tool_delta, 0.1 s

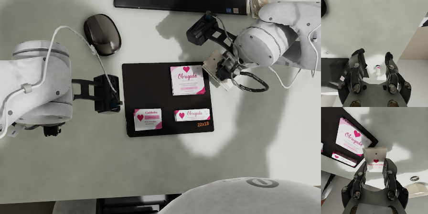R 331 809 241, 1 100 1, 69 -2 72, 47. L -56 741 113, 0 100 0, 8 0 -100, 54. Camera 873, 21 96 17, 98 -21 0

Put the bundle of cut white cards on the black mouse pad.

R541442501501499529454 L500500500500500500501
